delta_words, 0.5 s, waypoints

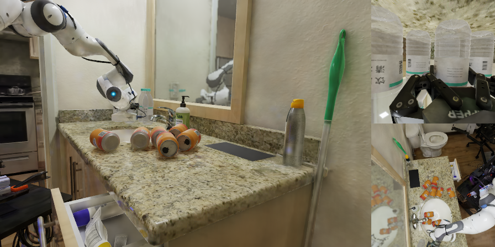R -334 123 1386, -1 28 96, -100 1 -2, 62. Camera 211, 0 15 99, 100 -3 0

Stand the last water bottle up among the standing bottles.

R right 1 away 8 tipaway 1 ccw 1 open 16
